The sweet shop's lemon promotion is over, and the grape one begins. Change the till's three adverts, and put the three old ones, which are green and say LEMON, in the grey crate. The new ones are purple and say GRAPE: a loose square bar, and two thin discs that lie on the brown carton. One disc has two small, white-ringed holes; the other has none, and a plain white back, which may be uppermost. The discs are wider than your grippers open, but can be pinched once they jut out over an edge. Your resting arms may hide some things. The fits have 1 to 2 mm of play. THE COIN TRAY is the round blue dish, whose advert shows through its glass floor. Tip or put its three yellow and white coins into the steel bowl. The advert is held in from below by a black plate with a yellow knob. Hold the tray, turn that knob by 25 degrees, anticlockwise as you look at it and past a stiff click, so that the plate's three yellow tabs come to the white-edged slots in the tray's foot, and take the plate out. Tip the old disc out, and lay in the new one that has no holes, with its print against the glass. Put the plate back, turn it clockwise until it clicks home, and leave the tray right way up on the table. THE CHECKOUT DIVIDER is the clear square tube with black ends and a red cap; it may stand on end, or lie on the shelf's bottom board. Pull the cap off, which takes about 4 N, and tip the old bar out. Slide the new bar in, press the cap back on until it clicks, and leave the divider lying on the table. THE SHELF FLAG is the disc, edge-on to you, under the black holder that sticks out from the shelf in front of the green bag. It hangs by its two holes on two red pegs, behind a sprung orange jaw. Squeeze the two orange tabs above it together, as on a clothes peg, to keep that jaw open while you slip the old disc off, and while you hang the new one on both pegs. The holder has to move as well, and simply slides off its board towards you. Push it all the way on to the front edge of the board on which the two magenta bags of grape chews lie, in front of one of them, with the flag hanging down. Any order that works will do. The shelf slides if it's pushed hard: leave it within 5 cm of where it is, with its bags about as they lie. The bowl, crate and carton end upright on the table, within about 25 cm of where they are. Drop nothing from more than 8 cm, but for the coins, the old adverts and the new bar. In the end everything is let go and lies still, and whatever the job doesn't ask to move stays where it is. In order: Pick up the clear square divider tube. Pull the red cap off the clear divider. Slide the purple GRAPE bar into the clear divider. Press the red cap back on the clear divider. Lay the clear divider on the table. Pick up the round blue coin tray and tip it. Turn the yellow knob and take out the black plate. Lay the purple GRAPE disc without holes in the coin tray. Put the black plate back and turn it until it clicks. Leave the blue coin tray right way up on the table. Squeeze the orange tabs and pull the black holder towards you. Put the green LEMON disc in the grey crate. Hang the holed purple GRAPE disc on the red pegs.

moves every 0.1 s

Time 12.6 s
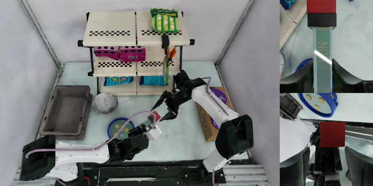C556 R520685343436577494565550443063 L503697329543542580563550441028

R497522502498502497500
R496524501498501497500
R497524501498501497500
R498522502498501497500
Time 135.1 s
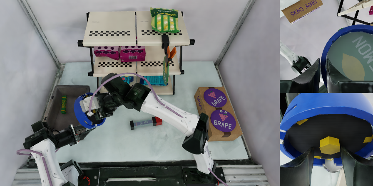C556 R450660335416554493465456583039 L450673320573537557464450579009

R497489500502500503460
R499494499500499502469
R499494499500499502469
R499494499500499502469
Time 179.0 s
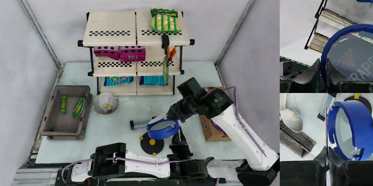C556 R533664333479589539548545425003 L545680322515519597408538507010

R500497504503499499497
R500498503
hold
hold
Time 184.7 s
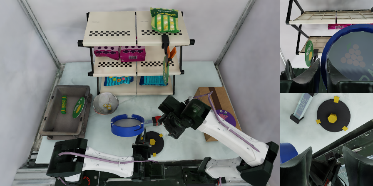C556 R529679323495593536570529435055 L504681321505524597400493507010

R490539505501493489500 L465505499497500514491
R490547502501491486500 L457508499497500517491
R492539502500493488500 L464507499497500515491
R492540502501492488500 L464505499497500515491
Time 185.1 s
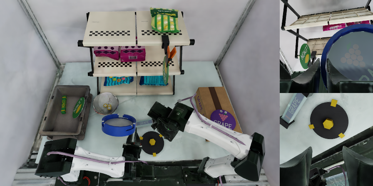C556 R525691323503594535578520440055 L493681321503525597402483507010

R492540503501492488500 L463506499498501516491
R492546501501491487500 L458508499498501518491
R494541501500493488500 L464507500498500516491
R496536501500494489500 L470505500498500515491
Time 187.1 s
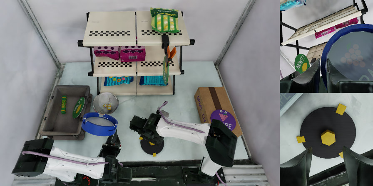C556 R518714323519591537589500454055 L471682320496527596410457509010

R507505497499499497500 L497504500499500505491
R503502499 L498503500499500503491
R501500500
hold
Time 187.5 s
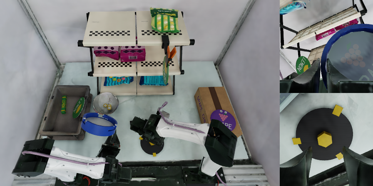C556 R519715323520591537589498454055 L470683320495528596411455509010

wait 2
R499509500
R497516500499501502500
R496521500
R495518501499501503500
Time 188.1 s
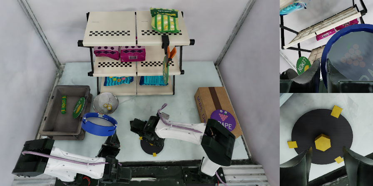C556 R520720323522591536589497455055 L470683320495529596412454509010

R493514502500501504500
R493511502500501504500
R494511501499501504500
R495508500499501503500
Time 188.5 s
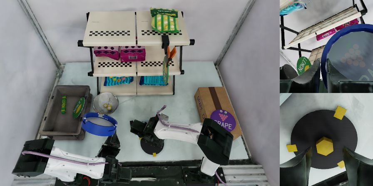C556 R519723323521591537589498455055 L470683320495529596412454509010

R496508500499501503500
R496508500499501503500
R496509500499501503500
R496509500
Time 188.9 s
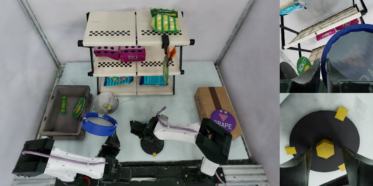C556 R519725323521591537589498455055 L470683320495529596412454509010

R496506500499501503500
R496503500499501502500
R497502499
R497502499499501502500
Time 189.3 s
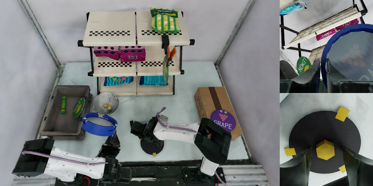C556 R519726323520591537589498455055 L470683320495529596411454509010

R497502499499501502460
R497502499498501502460
R498502499498501502460
R499501498498501501470
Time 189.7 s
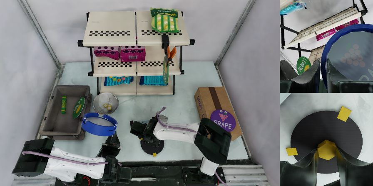C556 R519726323520591537589499455030 L470683320495529596411454509010

R499501498498501501470
R499501498498501501470
R499501498
R499501498
R498501497
R499501498
R499501498
R499501498
R499501498
R499501498
R499501498
R499501498
R499501498
R499501498
R499501498
R499486497499500502490 L503502497501502503491
R499471496498499502490 L506504494501503506491
R498456495498498503490 L508507492501505509491
R498457498500498503490 L506506494501503508491
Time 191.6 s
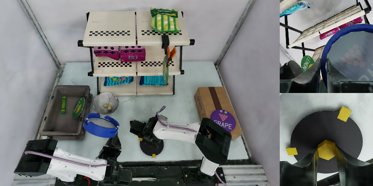C556 R517723321518593532589498455030 L472685318498528596413451512010

R500448497501495507490 L505505494501503509491
R503445493501492509490 L505506493501504511491
R503441489499490511490 L507507491501505512491
R500436489500487514490 L508507490501506513491
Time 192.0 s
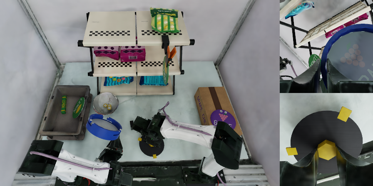C556 R517712317508596529591504459030 L474686316500527596418445516010

R499437489500486515490 L509508490501506515491
R500445490500486513490 L508508491501505514491
R498446491501485513490 L505506494501503512491
R496445491501483515490 L502503497500501508491
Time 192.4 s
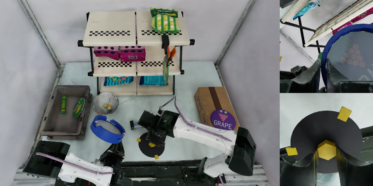C556 R515699313492597523594515469030 L477689314503527596424438519010

R496451494502485513490 L500501499500500506491
R494448494503484515490 L500500500500500505491
R491446494504483516490 L500500500500500504491
R492453496504485514490 L500500500500500504491
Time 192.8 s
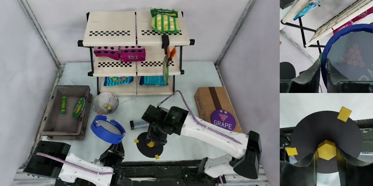C556 R512688310477596517595526481030 L476689314503526596425437519010

R489450497504484516490 L500500500500500504491
R487448498503483517490
R489454500504486515490
R484452503503485517490
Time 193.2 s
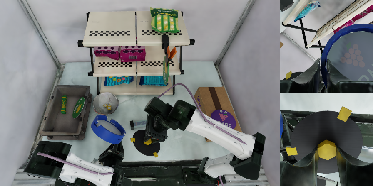C556 R508677309463592511592538492030 L476689314502526597428434519010

R481455504502484517490
R483461505502486514490
R477464511501485515490
R474467514499484516490
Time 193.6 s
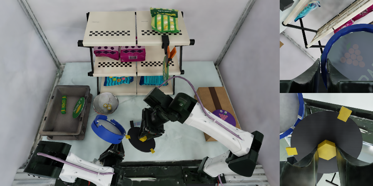C556 R502669310451587501587549500030 L477689313502526596428434519010

R476469516499486515490
R473472520499485516490
R472473520498484517490
R474474519499485516490
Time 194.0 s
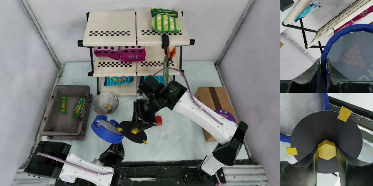C556 R492665317441580489580559504030 L476689313502527596428434520010

R472479522498485517490
R472482521498484517490
R474482519499485517490
R476486517499485517490
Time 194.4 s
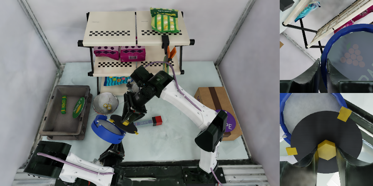C556 R483665325435572475573568507030 L476689313502527596428434520010

R480487511500486516490
R482485508501487515490
R485485507502488514490
R490484505503490512490
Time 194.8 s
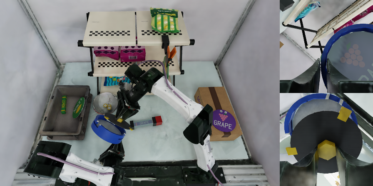C556 R476667328431564465565575511030 L476689313502527596428434520010

R493486501503493510490
R495487498503495509490
R495487496504496508490
R494490496504496508490
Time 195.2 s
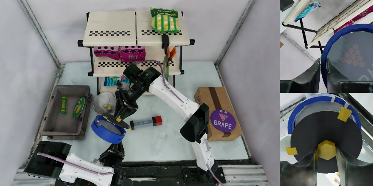C556 R474666328430561462562578511030 L476689313502527596428434520010

R492492497505496507490
R491494498504496507490
R492493498505496507490
R493493498505496507490
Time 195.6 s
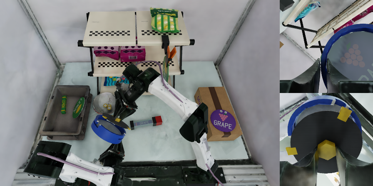C556 R474667329430560461561579511030 L476689313502527596428434520010

R494491498505497506490
R495490497505497506490
R496490497505497506490
R496491497505497506490
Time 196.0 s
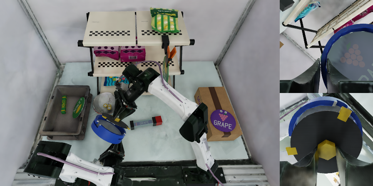C556 R473667329429559461559580512030 L476689313502527596428434520010

R496491497505497505490
R498492497504498504490
R500492498503499503490
R501493499
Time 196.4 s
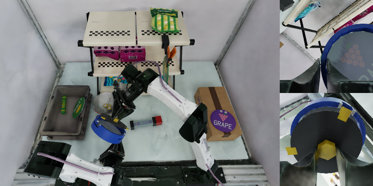C556 R472667328428557461557581515030 L477689313502527596428434520010

R502493499
R503494499
R503493499
R503493499
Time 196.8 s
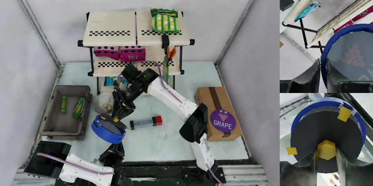C556 R472666328428557461556581516030 L477689313502527596427434520010

R502495499
R501497500
hold
R500502501
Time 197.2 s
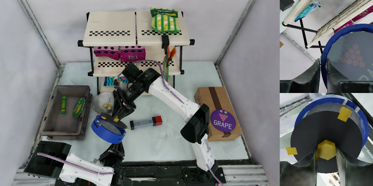C556 R472665328427557461555582516030 L477689313502527596427434520010

R500502501
R500502501
R500502501
R500502501
R500502501
R500502501
R500502501
R500505501498502498490
R500508501497503497490
R501510501497504496490
R499508500498504497490
R497504500500503499490
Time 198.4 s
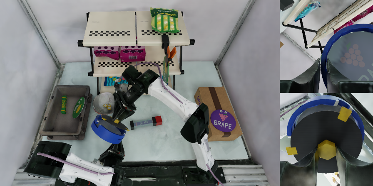C556 R472668327429558460559580512030 L477689313502527596427434520010

R497499500502502500490
R497496500503502501490
R498495499503502501490
R499495499503502501490
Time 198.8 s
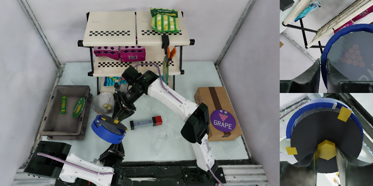C556 R472669327428557460558580511030 L477689313502527596427434520010

R499495499503501500490
R499495499503501500490
R499496499
R499496499
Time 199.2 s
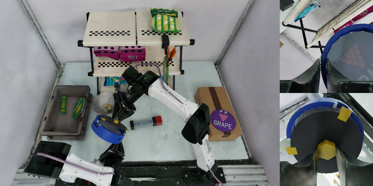C556 R472669327428558462559580512030 L477689313502527596427434520010

R499496500
hold
hold
hold
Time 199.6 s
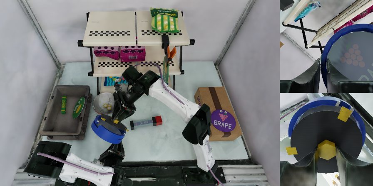C556 R472668327428558463559580512030 L477689313502527596427434520010

hold
R498501500
R498501500499500499490
R497502499
R496503498
R495506496
R495507496
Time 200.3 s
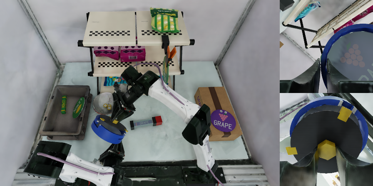C556 R471667326428558463558580513030 L477689313502527596427434520010

R495509499
R497510502
R498512504
R498514505
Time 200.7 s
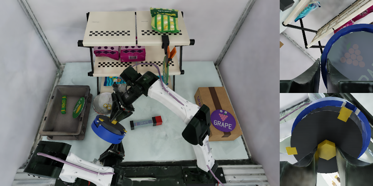C556 R470667326427558463558581513030 L477689313502527596427434520010

R498514504499502498490
R497514503501503497490
R497515501502504497490
R498512498503504497490
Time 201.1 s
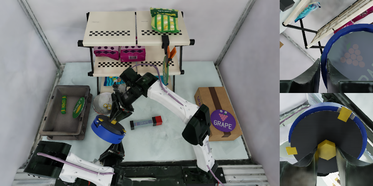C556 R469670327427560466559580513030 L476689313502527596427435520010

R499507496504504498490
R498504495505504498490
R498505496505504498490
R498506498505504498490
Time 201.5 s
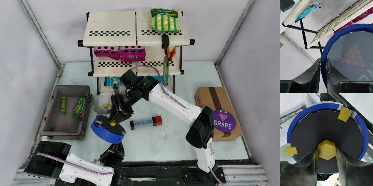C556 R469670325427562471561578515030 L476689313501527596427435520010

R498507499504504498490
R498507499504504498490
R498507497503503498490
R498506495
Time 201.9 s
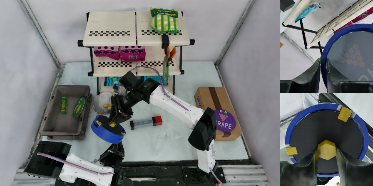C556 R468671324427564476562577516030 L476689313501527596427435520010

R499505497
R500504499
R501504500
R501504500
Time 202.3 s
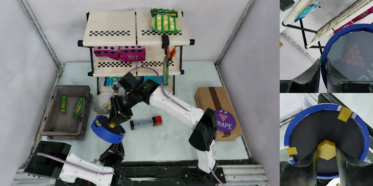C556 R468671324427565476563576516030 L476689313502527596427435520010

R501503499
hold
hold
hold
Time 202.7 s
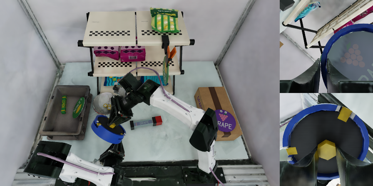C556 R468671324427565477563576516030 L477689313502527596427435520010

hold
R498503499
R497504497
R496505496
R495506496
R496505497500500500514
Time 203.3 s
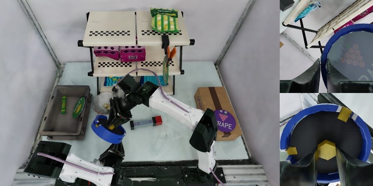C556 R467672323427565477562576516030 L477689313502527596427434520010

R497504498500500500507
R497505497499500500506
R497505497
R498506497
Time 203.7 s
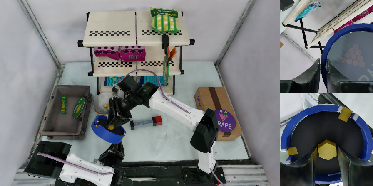C556 R467672322427564477562577516037 L477689313502527596427434520010

R498506497
R498506497499499499463
R498506497499499499463
R498505497499499499470
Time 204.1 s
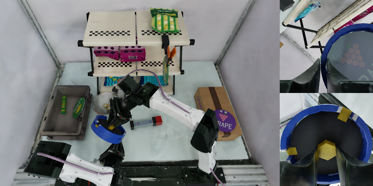C556 R467673323426564478562577516030 L477689313502527596427434520010

R498505497499499499470
R498505497499499499470
R498505498497501497490
R498505498496503495490
R499505498494504494490
R499504498492506492490
R500504498491507491490
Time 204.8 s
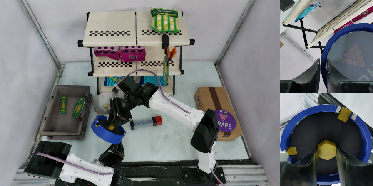C556 R467673323427565479563576514030 L477689313502527596427434520010

R500504498489508490490
R500505499489508490490
R500505500488508489490
R500505499490506491490
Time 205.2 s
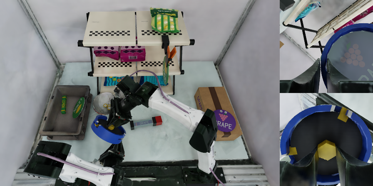C556 R467673323431569480570571506030 L477689313502527596427434520010

R500503499491504494490
R500503499492504495490
R500503499493503496490
R500503499493503496490
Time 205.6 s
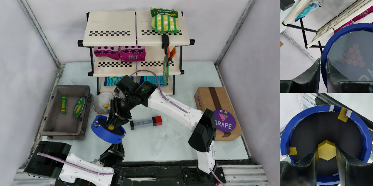C556 R467673323432570480571570504030 L477689313502527596427435520010

R500503499493503496490
R500503498494502496490
R500503498495501498490
R500503498497501499490
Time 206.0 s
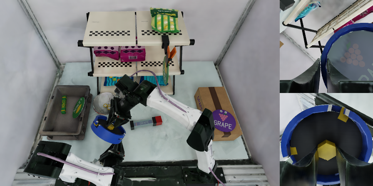C556 R467673323433571479573568500030 L477689313502527596427435520010

R500503499
R500503498
R500503498
R500503498
